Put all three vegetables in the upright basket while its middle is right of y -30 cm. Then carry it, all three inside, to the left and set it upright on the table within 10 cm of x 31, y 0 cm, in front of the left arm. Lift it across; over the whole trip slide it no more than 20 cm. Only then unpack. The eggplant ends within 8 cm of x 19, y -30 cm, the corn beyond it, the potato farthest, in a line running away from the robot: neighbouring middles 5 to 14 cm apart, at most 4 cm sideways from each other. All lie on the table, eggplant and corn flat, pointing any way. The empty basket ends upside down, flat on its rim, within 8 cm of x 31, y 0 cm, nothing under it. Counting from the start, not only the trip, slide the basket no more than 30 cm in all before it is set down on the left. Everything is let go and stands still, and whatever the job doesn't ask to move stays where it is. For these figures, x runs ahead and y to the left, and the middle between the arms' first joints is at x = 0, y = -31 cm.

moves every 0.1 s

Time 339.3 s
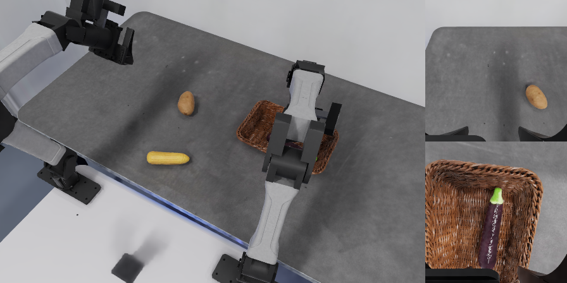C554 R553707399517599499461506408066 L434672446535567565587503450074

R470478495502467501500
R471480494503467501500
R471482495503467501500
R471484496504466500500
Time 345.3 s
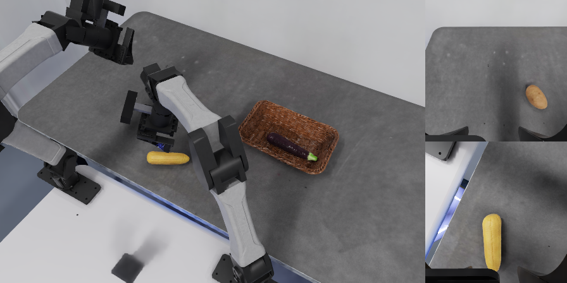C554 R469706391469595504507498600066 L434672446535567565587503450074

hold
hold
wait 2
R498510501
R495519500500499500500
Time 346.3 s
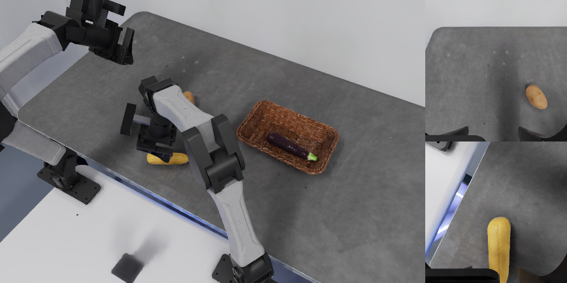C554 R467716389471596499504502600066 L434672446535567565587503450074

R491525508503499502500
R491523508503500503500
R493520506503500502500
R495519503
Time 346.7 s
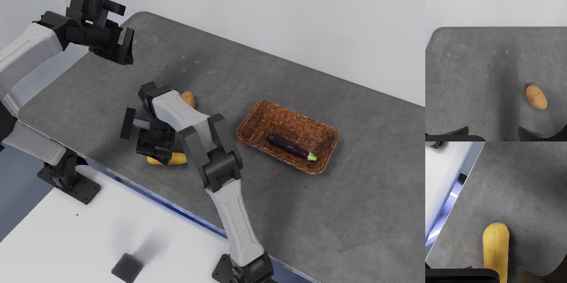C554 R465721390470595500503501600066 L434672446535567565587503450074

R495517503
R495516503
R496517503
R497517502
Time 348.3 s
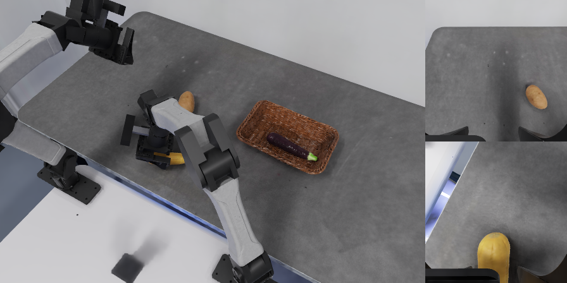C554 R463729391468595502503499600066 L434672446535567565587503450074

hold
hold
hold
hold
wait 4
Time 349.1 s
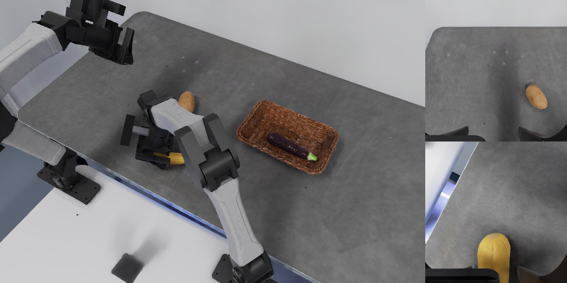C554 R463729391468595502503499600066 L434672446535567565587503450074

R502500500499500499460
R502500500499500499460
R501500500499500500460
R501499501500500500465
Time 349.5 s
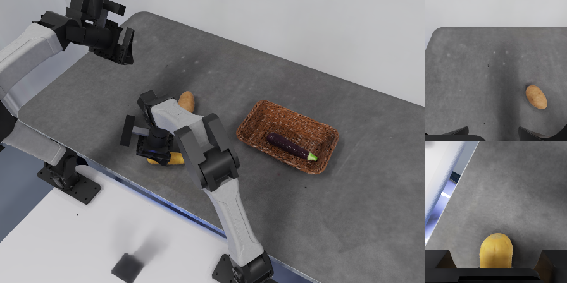C554 R463729391468595502503499600035 L434672446535567565587503450074

R501499501500500500466
R501499501500500500466
R501499501500500500467
R504486501
R507472500
R515452500
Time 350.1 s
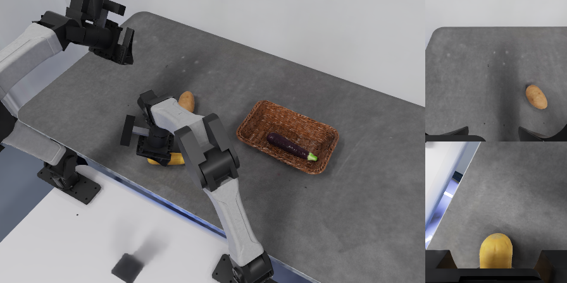C554 R464728390470595500503501600034 L434672446535567565587503450074

R520433502502500500490
R536426505504502501490
R531437504505502502490
R540438502505503502490
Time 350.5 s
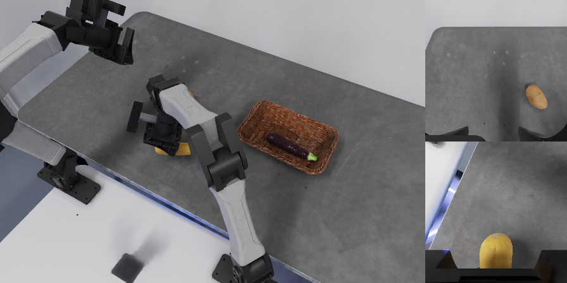C554 R471717391471596500507503600034 L434672446535567565587503450074

R541451503505503501490
R544460504506503501490
R547465505507503501490
R534471503506501501490
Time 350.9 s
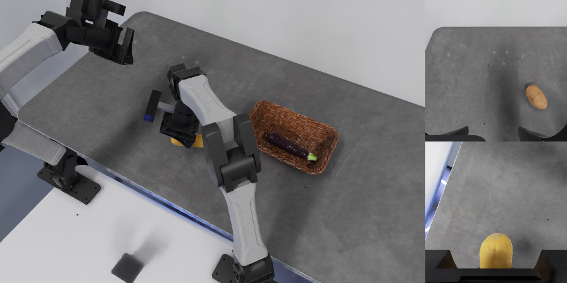C554 R485708394471596504514501599034 L434672446535567565587503450074

R534477501505501501490
R537481501505502501490
R543482500505503500490
R534480501506502501490
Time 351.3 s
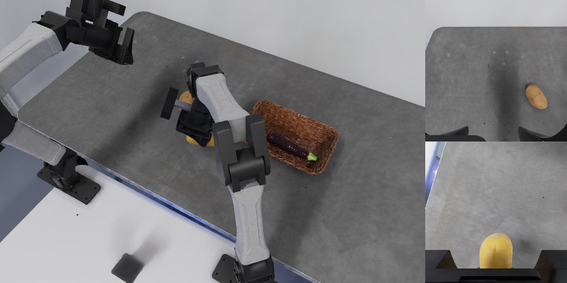C554 R497708394472596504519501598034 L434672446535567565587503450074

R535478504507502501490
R536479504508502501490
R541480504508502501490
R532480503507501501490
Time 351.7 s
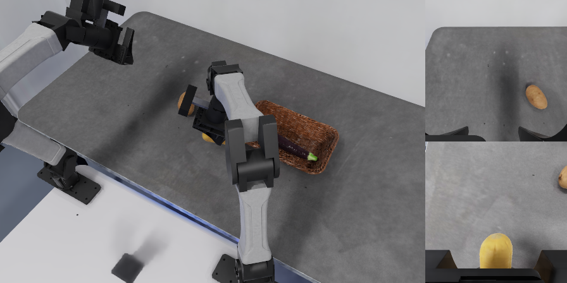C554 R509708396473596507524500597034 L434672446535567565587503450074

R533480505508502501490
R534480505508502501490
R539480505508502500490
R530480504508501500490
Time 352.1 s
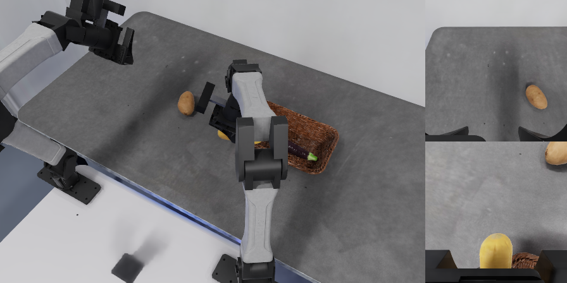C554 R519708397473596509528499596034 L434672446535567565587503450074

R533480504508502500490
R534480505508502500490
R540480506508503500490
R531480506508502500490
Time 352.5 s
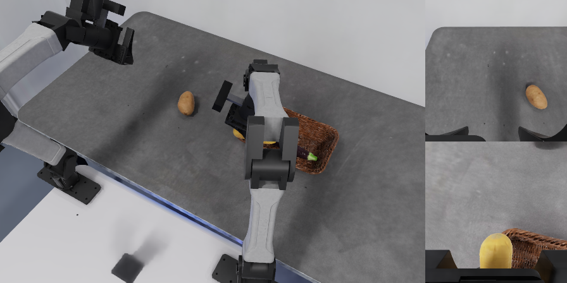C554 R532708398475596513535497594034 L434672446535567565587503450074

R533480508508502500490
R533480510508501500490
R538480512508502500490
R529485509506501500490
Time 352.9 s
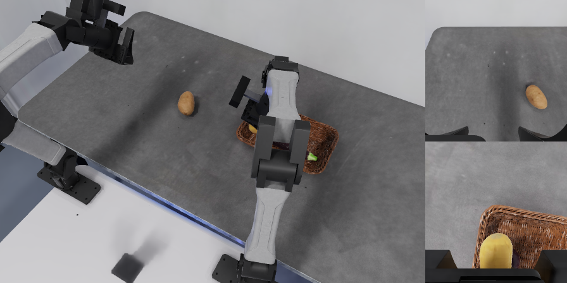C554 R544705400477595519539491591034 L434672446535567565587503450074

R532491507504502501490
R532494506503502501490
R538494508504502501490
R529492507504501501490
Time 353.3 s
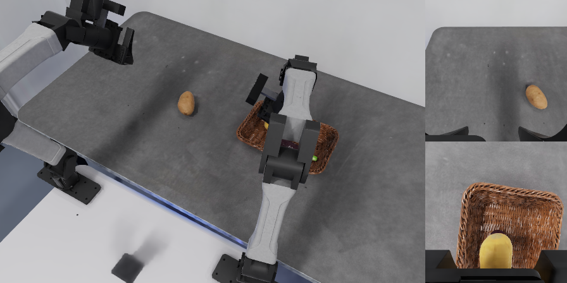C554 R554705402479595521543490590034 L434672446535567565587503450074

R530493507504502501490
R531495508504502501490
R536497510504502501490
R526497508504501502490
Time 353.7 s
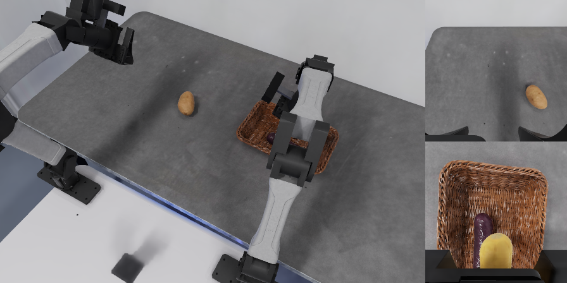C554 R565706404481595524548488587034 L434672446535567565587503450074

R524506508504501502490
R519515510504501502490
R518521515504501501490
R514515517506500501490
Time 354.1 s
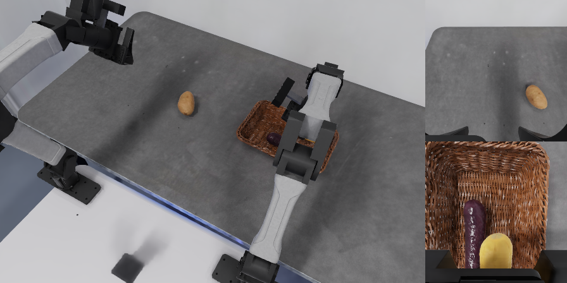C554 R573714403480596521552492585034 L434672446535567565587503450074

R510513518507499500490
R506508518509499499490
R503509518508498499490
R500513514506498500490
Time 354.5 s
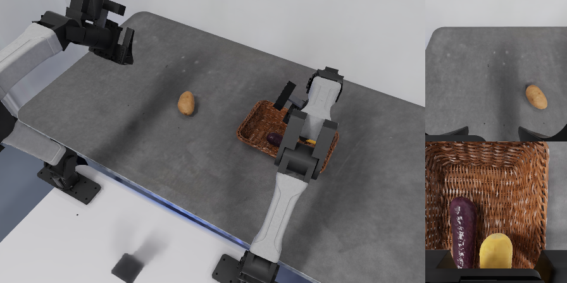C554 R575718406481595523552490585034 L434672446535567565587503450074

R499512513506498501490
R499511511505499501490
R499510510505499501490
R498509510505499501490
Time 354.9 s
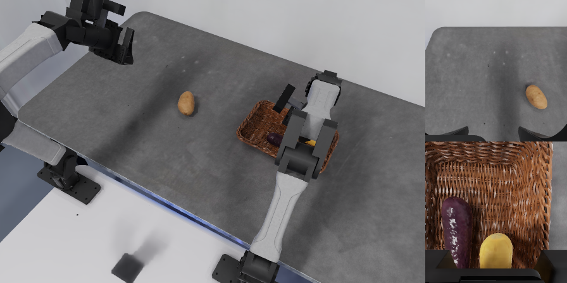C554 R575722407481595525552488584034 L434672446535567565587503450074

R498509509504499501490
R498509509504499501490
R498507508504499501490
R497505507503499501490
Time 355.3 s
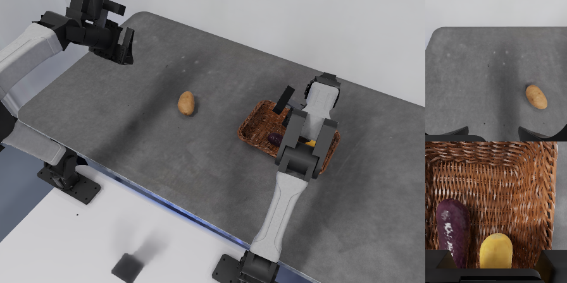C554 R575724408481595526552487584034 L434672446535567565587503450074

R497503506503499501490
R497502506503499501490
R497501506503499501490
R497501505503499501490
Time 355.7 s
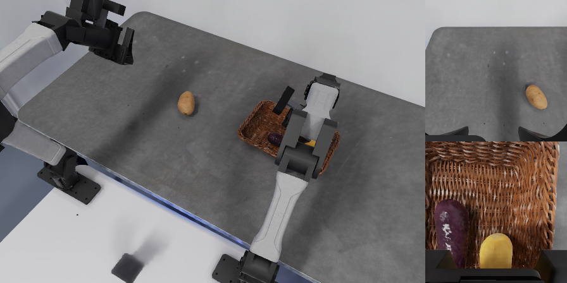C554 R575725408482595526552487584034 L434672446535567565587503450074

R497501505
R497500504
R498498503
R498498502
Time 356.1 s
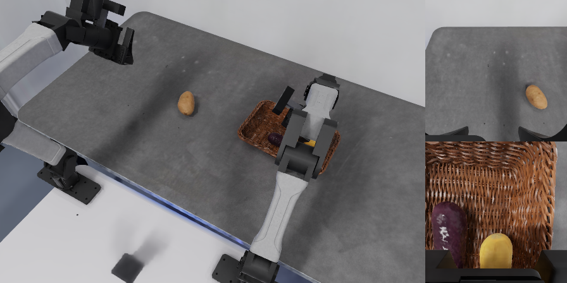C554 R575725409481594528552486584034 L434672446535567565587503450074

R499499500
R499498500
hold
R500498500
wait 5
R500498500500500500521
R500498500500500500521
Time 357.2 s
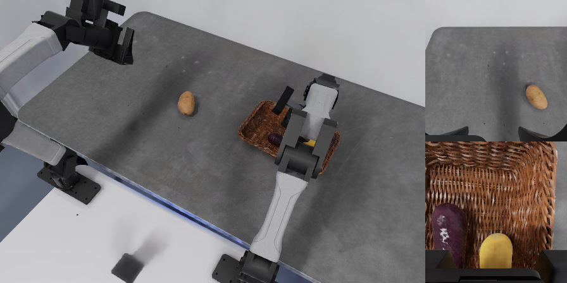C554 R575725409480594528552486584043 L434672446535567565587503450074

R500498499500500500520
R500498499
R502484496
R504471492501500499500
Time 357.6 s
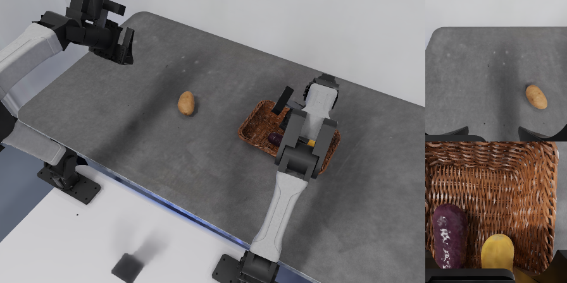C554 R574725409480594527552487585054 L434672446535567565587503450074

R504449487502501499500
R505427485505502498500
R505430491507501498520
R488434497509507500520
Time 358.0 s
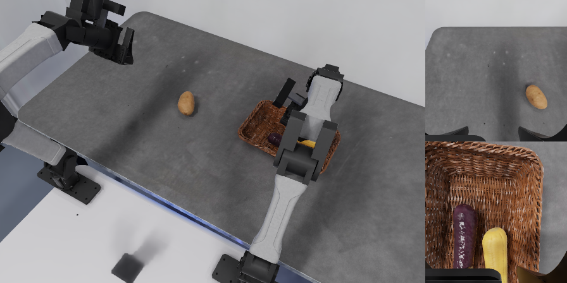C554 R573712407481593530551484584070 L434672446535567565587503450074

R469447501509512503510
R456467503506516506500
R449481507505517508500
R451490514506518508500
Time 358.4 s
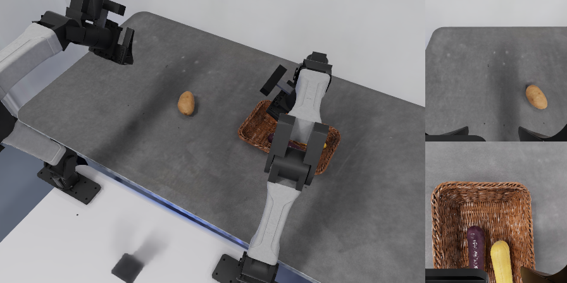C554 R560704408480591535560483578074 L434672446535567565587503450074

R471492512506516506500
R475490514508517505500
R474486516510518504500
R467484518510519505500
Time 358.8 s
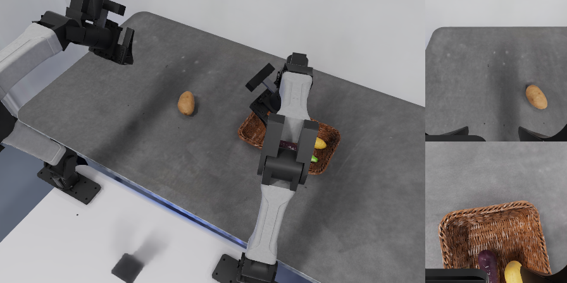C554 R551706410479590539569486571074 L434672446535567565587503450074

R474483516509515503500
R474484518509516502500
R475486516509518503500
R472487516509520503500
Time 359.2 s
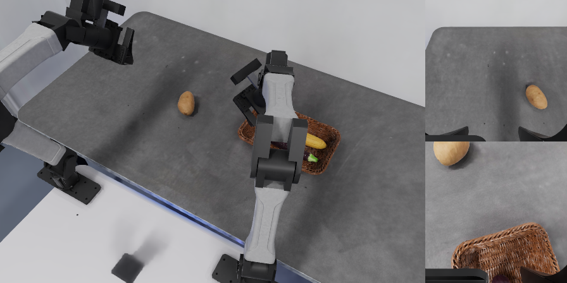C554 R536706415478587545577487562074 L434672446535567565587503450074

R479486514509517502500
R477485516509517502500
R476484517510519503500
R472484519510521503500
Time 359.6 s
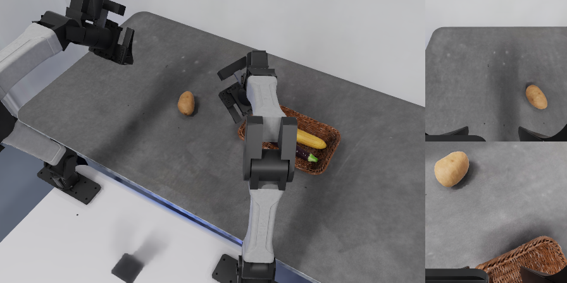C554 R525706418481584551584488552074 L434672446535567565587503450074

R478485515509517503500
R477485516509518503500
R477487517509519504500
R472489518509521504500
